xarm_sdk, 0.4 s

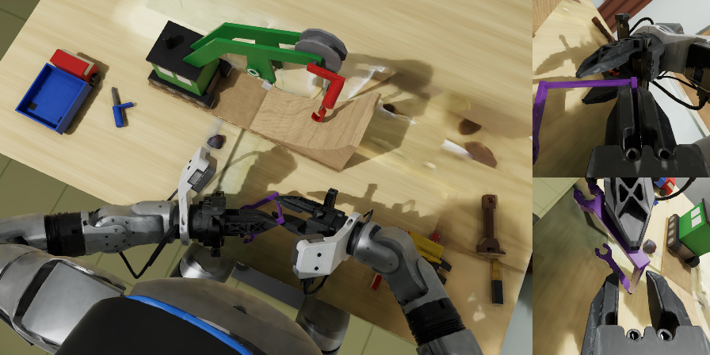R 195 14 86, 0 93 -38, 79 23 57, 23. L 166 20 118, 43 -90 -6, -50 -30 81, 4. Camera 107 -5 712, 19 9 -98, 43 -90 0
right.set_servo_cartesian([195.4, 14.1, 86.0, 123.4, -46.9, 154.4])
right.set_gripper_position(229)
left.set_servo_cartesian([166.2, 20.0, 117.6, 94.6, -35.7, 23.0])
left.set_gripper_position(45)

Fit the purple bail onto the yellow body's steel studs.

right.set_servo_cartesian([193.4, 16.3, 86.5, 123.1, -47.3, 155.0])
right.set_gripper_position(225)
left.set_servo_cartesian([166.3, 20.0, 117.8, 94.5, -35.7, 23.0])
left.set_gripper_position(0)
